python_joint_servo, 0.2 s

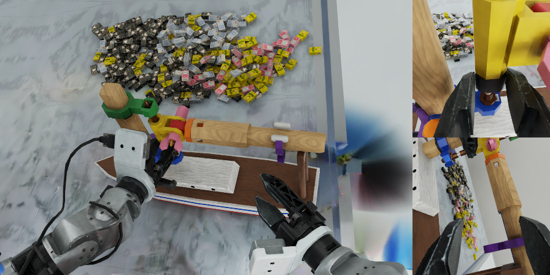R joints -23 -51 63 28 -34 -34 -52, 273 -123 162, 72 70 1, 23 -26 94, 49. L joints -24 26 -44 4 -35 6 31, 366 49 148, 94 -20 -28, -21 -98 0, 23. Camera 0 -198 717, 53 25 -81, 14 -97 -21
right.servo_j([-0.395, -0.887, 1.095, 0.495, -0.599, -0.586, -0.910])
right.gripper.move(0.049)
left.servo_j([-0.413, 0.450, -0.764, 0.061, -0.612, 0.108, 0.540])
left.gripper.move(0.023)

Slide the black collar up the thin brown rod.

right.gripper.move(0.050)
left.servo_j([-0.413, 0.455, -0.763, 0.047, -0.615, 0.113, 0.545])
left.gripper.move(0.000)
